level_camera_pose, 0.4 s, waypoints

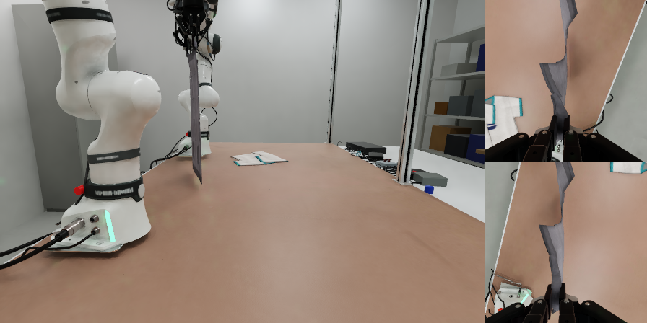R -172 -207 1050, 1 100 -1, 96 -1 26, 12. L -234 -207 1259, 0 100 -1, -96 -1 -28, 11. Camera 340, 0 21 98, 100 0 0
R457448512501600499596499526012 L442448565500600499404499472011

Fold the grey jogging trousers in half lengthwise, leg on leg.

R426448509500600500600500508000 L421448569500600500400500492000
